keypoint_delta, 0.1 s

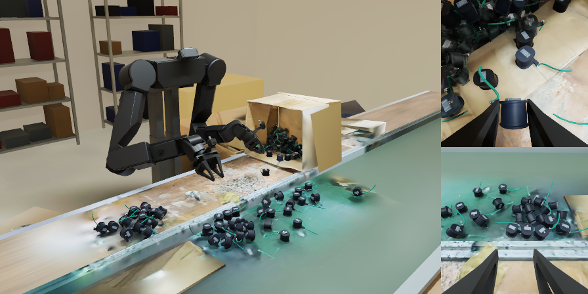R -13 574 1257, 56 53 -63, -74 -1 -67, 41. L 198 635 1697, 72 69 7, 7 3 -100, 32. Camera 700, 0 34 94, 100 0 0

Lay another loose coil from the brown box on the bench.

R500500500503500503497500497 L487495476496498515504501451
